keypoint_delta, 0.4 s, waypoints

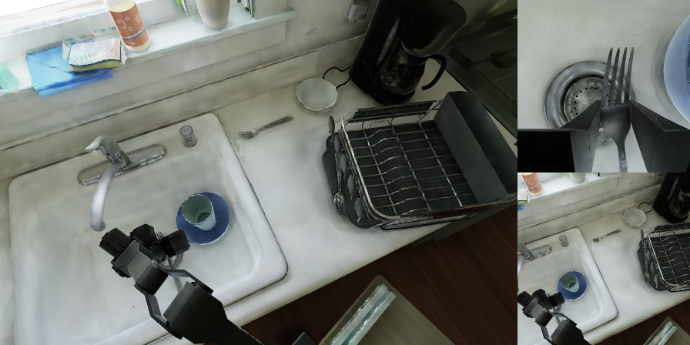R -287 890 209, 1 92 39, 90 -18 39, 24. Camera 750, 0 88 47, 100 0 0

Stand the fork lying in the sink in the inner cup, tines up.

R580393503448437575440445571
